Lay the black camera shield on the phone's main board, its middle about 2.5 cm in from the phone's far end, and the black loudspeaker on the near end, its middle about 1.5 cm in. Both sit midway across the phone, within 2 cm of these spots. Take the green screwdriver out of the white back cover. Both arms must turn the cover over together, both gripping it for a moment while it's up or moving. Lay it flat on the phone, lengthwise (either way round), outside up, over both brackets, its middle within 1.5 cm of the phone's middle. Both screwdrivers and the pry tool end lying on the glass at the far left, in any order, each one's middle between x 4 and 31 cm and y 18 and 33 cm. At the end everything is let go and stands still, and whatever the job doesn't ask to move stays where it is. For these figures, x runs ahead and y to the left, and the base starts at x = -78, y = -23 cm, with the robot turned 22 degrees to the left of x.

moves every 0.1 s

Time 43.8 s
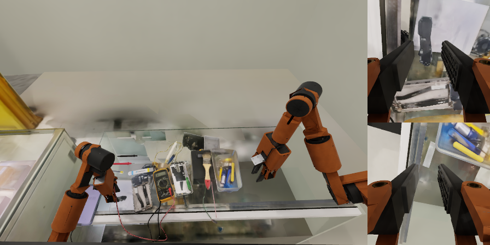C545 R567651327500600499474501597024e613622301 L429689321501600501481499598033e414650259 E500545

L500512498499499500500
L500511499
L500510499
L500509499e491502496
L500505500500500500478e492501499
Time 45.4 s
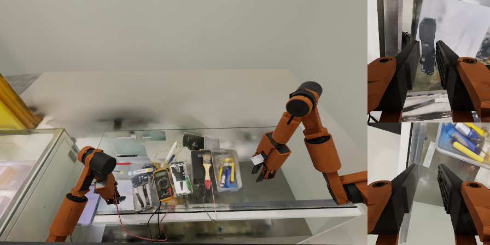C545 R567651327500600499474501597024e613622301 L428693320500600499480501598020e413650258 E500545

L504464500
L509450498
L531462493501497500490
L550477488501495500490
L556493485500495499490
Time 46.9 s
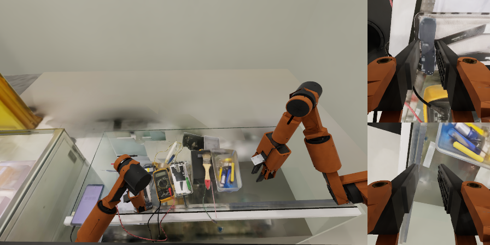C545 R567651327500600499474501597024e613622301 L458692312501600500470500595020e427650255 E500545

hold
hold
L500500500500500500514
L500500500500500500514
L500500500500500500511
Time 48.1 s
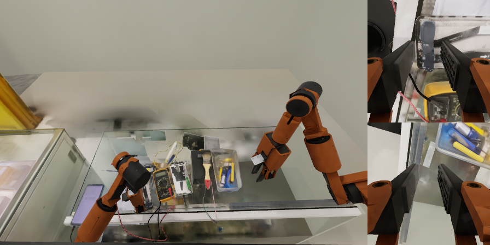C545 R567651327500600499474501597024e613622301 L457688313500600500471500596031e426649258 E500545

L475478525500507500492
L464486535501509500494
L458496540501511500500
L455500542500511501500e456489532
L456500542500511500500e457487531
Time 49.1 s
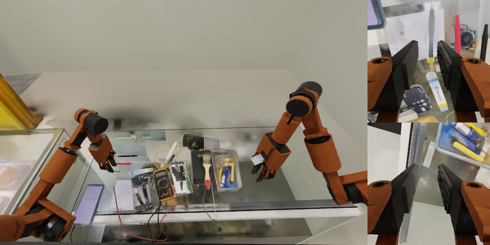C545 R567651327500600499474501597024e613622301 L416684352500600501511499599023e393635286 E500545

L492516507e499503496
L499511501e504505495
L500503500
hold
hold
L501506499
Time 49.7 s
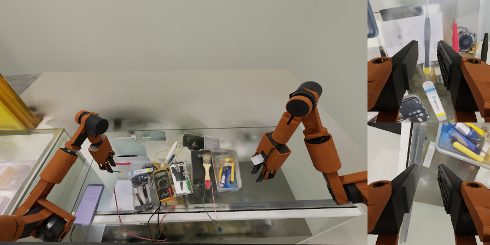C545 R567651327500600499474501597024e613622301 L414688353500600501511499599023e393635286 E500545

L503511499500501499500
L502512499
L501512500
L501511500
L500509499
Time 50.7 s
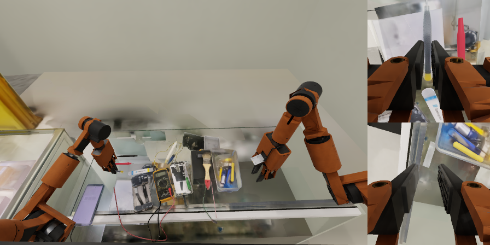C545 R567651327500600499474501597024e613622301 L416694353501600501513499599008e393637283 E500545

L500501500500500500492
hold
hold
hold
hold
L500492500
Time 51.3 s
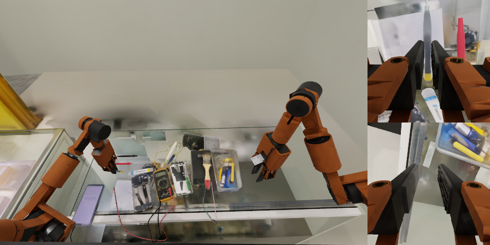C545 R567651327500600499474501597024e613622301 L416694353501600501513499599008e393636284 E500545

L500484500
L497475507500508500492
L494468514500516500492
L490480523500524500492
L488495528500530500492
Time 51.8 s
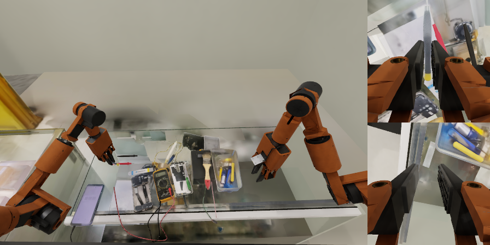C545 R567651327500600499474501597024e613622301 L413683360501600501542499591008e388629293 E500545

L487498529500530501492
L488499529500531501492
L488499529500531500492
L487499529500530500492
L489511525501525500492
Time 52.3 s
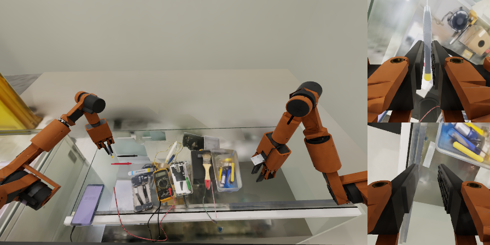C545 R567651327500600499474501597024e613622301 L407683374501600500584500554008e381616303 E500545

L491522520501520500492
L495523510500511500492
L499519503
L500514500e507506498
L501509499e506505498
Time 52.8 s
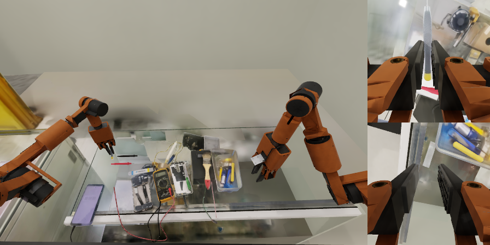C545 R567651327500600499474501597024e613622301 L404693379500600501593499538008e382614305 E500545

L501504500
L500501500
hold
hold
L500501500500500500514
L500501500500500500514
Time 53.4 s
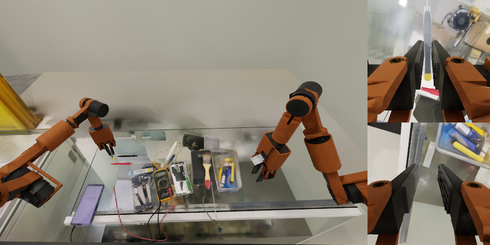C545 R567651327500600499474501597024e613622301 L404694379500600501593499538013e382614305 E500545

L500500500500500500512
hold
hold
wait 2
L500493500
L500484500
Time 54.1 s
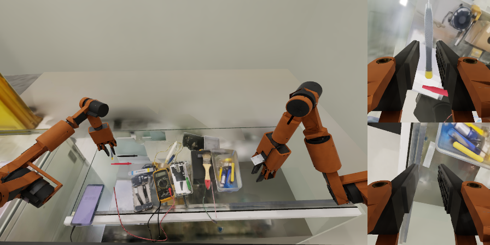C545 R567651327500600499474501597024e613622301 L404693378500600500593500538020e383614305 E500545

L503468499500497500500
L507453498500494500500
L523463492500483500510
L537477485500472500510
L544490481500471500507
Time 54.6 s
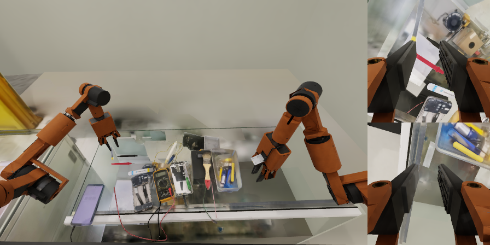C545 R567651327500600499474501597024e613622301 L416675374500600500575500567029e389615306 E500545

L544498482500470500500
L545502482500470500500
L545502482500470500500e547519489
L545501481500469500500e549517488
L545500481500469499500
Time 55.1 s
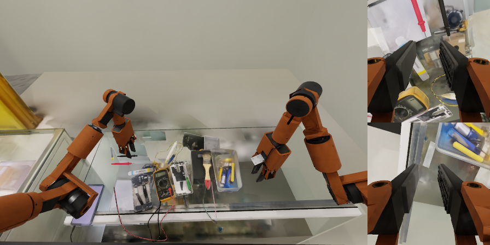C545 R567651327500600499474501597024e613622301 L437675366499600500528500596029e409623302 E500545

L545501482500469499500
L545503482500469500500
L535521485500477500500
L524538490500485500500e505512486
L511533494499493500500e490508495
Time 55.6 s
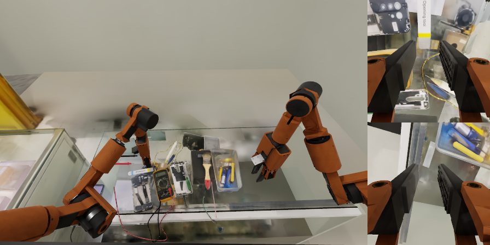C545 R567651327500600499474501597024e613622301 L458682358500600501478499598029e426629294 E500545

L502522498
L499511500
L500503500
hold
hold
L499506499
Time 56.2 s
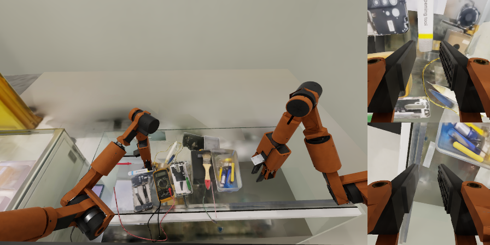C545 R567651327500600499474501597024e613622301 L459688357501600500478500598029e424630293 E500545

L498511498
L498512497
L499512498501499500500e486503500
L500511499e484501503
L499509500
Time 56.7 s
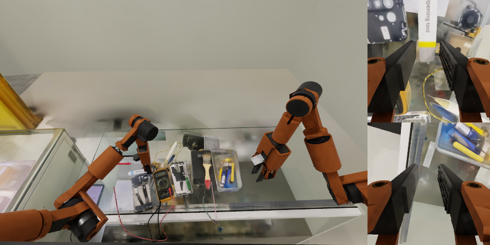C545 R567651327500600499474501597024e613622301 L457694357500600501477499597029e419632292 E500545

L499505501500500500485
L500502500500500500485
L500501500500500500490
L500500501500500500495
L501500501500500500495
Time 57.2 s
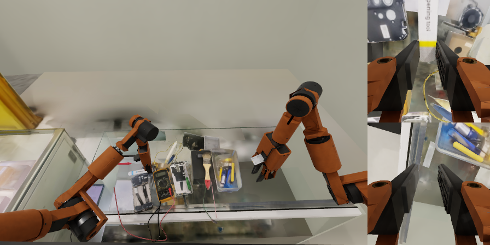C545 R567651327500600499474501597024e613622301 L458695356500600501477500597019e419632292 E500545

L501501500500500500495
L500501500500500500505
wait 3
L500493501
L500485501
L498469499500502500500
L496455499500503500500
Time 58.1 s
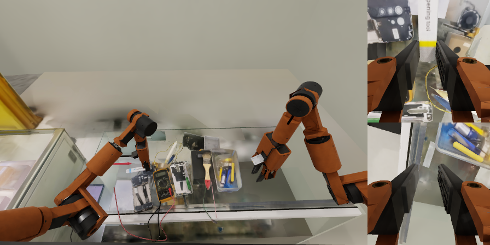C545 R567651327500600499474501597024e613622301 L457688356500600500478500598019e419630294 E500545

L480460496500515500500
L464470493500526500500e459495510
L456486492500528500500e449499504
L454498491500530500500
L454500492500530500500
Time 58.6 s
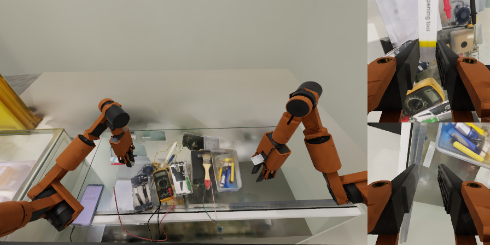C545 R567651327500600499474501597024e613622301 L437674352501600500530500595019e398627297 E500545

L454501491500530500500
L454501491500529500500
L454501491500529501500
L454502491500530501500
L454502490500530500500e455491483
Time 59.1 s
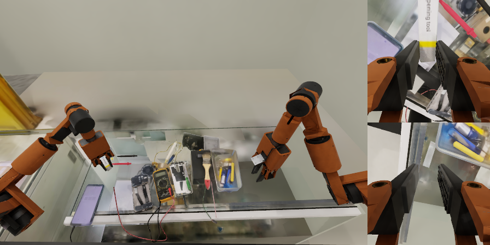C545 R567651327500600499474501597024e613622301 L413675347500600500579499561019e372624291 E500545

L459513491500526500500e462495479
L465525493500522500500
L480534495500512500500
L492540498500503500500
L498531499
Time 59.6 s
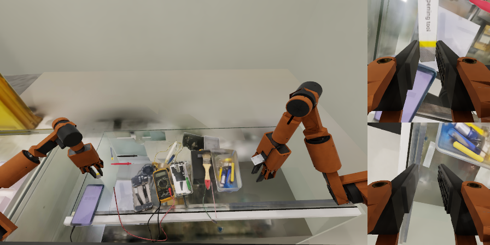C545 R567651327500600499474501597024e613622301 L401688345501600501593498538019e360624282 E500545

L499520499
L500513500
L500509500
L500504500
hold
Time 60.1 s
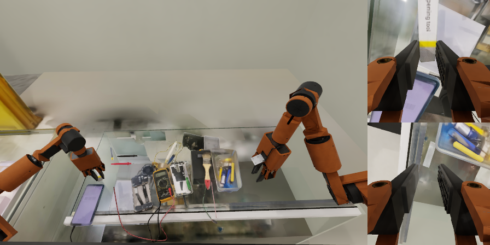C545 R567651327500600499474501597024e613622301 L401694345501600501593499538019e360626280 E500545

hold
hold
L500501500500500500514
L500501500500500500514
L500501500500500500511
L500500500
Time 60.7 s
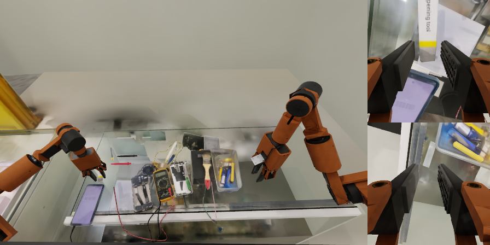C545 R567651327500600499474501597024e613622301 L401694345501600501593499538032e360626280 E500545

hold
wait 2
L500493500
L500485500
L503468500
L507453500
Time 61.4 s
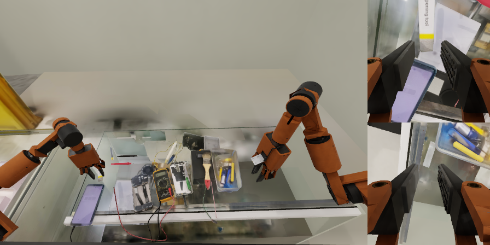C545 R567651327500600499474501597024e613622301 L402685344501600500593499538032e361624283 E500545

L526461502501501499483
L545474503502502497483
L555487503502502496489
L558497502501502496500
L560500502501503496500
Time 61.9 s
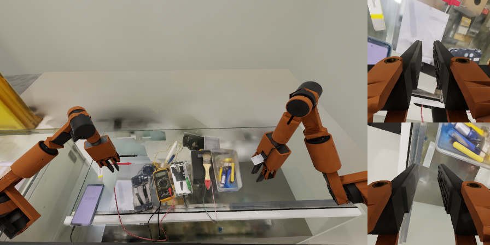C545 R567651327500600499474501597024e613622301 L427675345507600503593493535013e375624292 E500545

L559501503501502496500e543511510
L559500503502502496500e544510508
L560500502502502496500
L560500502501502496500
L559500502501502496500
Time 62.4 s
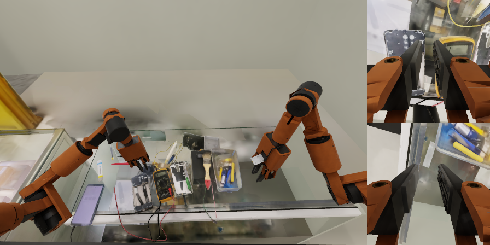C545 R567651327500600499474501597024e613622301 L459675347514599505594485531013e397627297 E500545

L559500502502502496500
L559500502502502496500
L559500502501502496500
L560500502501502496500
L551510503501502496500
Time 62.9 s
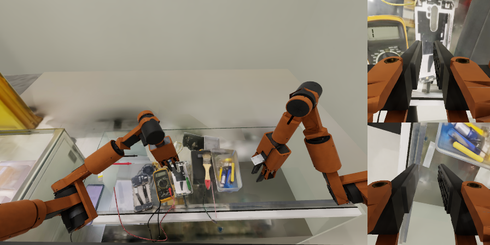C545 R567651327500600499474501597024e613622301 L491676348522597507593477528013e416626299 E500545

L542522503501502497500
L524522502
L509518500
L502510501
L500503500
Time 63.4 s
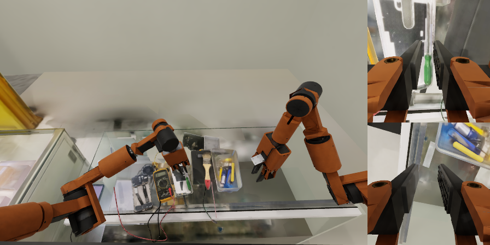C545 R567651327500600499474501597024e613622301 L500684349523597507593476527013e422626298 E500545

hold
hold
L502507500
L504514501500498500500
L504515500
L504514500
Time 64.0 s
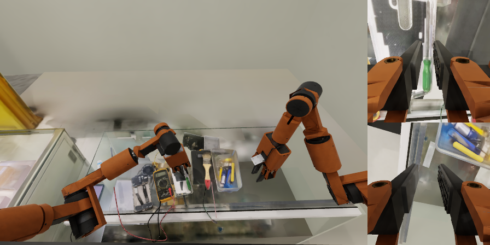C545 R567651327500600499474501597024e613622301 L501688350523597508593475528013e423627297 E500545

L503512500
L502509500
L501505500500500499486
L500502500500500500486
L500501500500500500494
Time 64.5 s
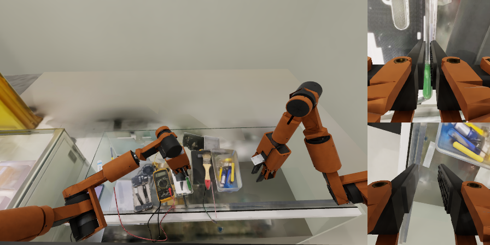C545 R567651327500600499474501597024e613622301 L502692350524597508593475528005e423628296 E500545

L501500500500500500495
L500500500500500500495
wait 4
L498492500
L496484499
L488469499
L480456499
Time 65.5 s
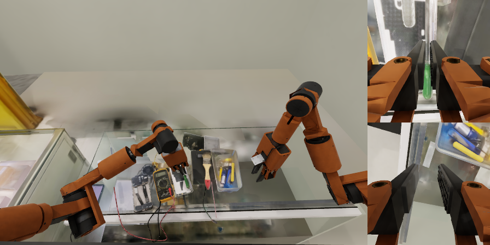C545 R567651327500600499474501597024e613622301 L498683349524597507593475528005e421627298 E500545

L463467506499499502495
L449482512499499504495
L443492516499498504495
L442499517499498504495
R493502500500500501500 L441500516499498504495
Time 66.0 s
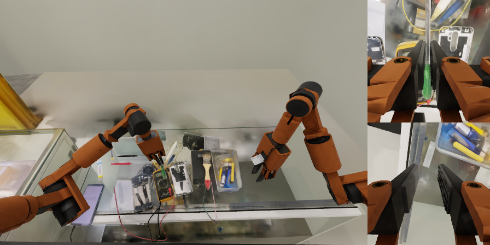C545 R567651327500600500474500597024e612622301 L470675355517598506593482531005e405624302 E500545

R485504500 L442500516499498504495
R470508500500500503500 L442500517498498504495
R457512500499500504500 L441500517498498503495
R451513500499499504500 L441500516499498503495e473494499
R449513500499499504500 L441500516499498504495e476493499
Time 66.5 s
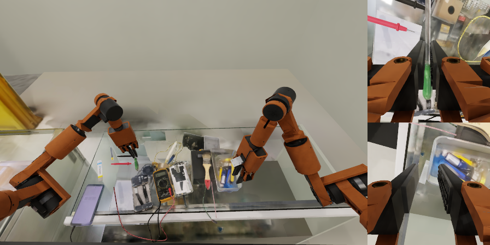C545 R547656327494600499474500597024e601625301 L439675364511599504594489533005e389619303 E500545

R449514499499500504500 L442500516499498504495
R449514499499500504500 L442500517499498504495
R449513500499499504500 L441500517498498504495
R448513500499499504500 L441499516499498504495
R448514499499499504500 L447507515499498503495
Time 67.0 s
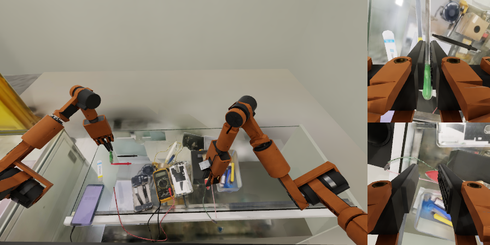C545 R519663327486599496473500596024e585627299 L408676373503600501593497536005e376613304 E500545

R449514499499499504500e466504491 L452516513499498503495
R456523499499500504500e472508487 L472528508
R462532499499500504500 L489539503
R479540500 L497533500e509512495
R494545500 L499523500e509510497
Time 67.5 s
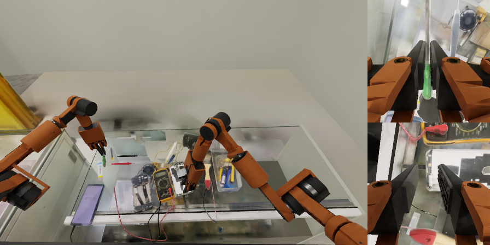C545 R500679327480598495473499596024e574630293 L396691376500600500593499538005e374614302 E500545

R500534500 L501515500
R501521499 L500509500
R501510499 L500504500
R501503500
hold
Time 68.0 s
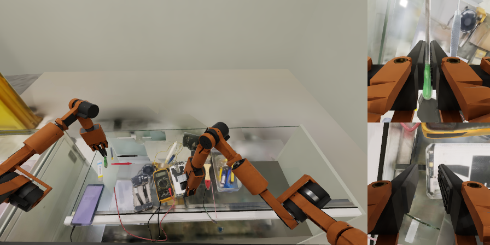C545 R501687326481598495473500596024e575633290 L396693377501600501593499538005e376615302 E500545

hold
R500502500499500496500
R501503499498499492500
R501502499498499492500
R501501500497499492500
R500503500498499495500
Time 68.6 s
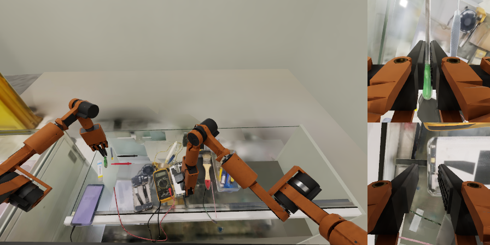C545 R502689326493599491473507596024e569629294 L396693377501600501593499538005e376615302 E500545

R499504500
R499505500
R500505500
R500504499
R500503499
